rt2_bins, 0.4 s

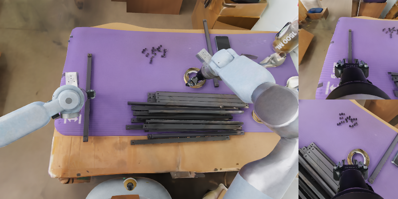R 621 -319 18, 23 14 -96, 65 -76 4, 43. L 548 190 34, 48 2 -88, 6 -100 1, 46. Camera 161 -16 863, 39 -9 -91, -3 -100 9

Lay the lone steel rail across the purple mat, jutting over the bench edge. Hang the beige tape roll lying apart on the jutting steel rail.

0 129 129 128 127 127 128 219 128 128 129 128 127 128 235
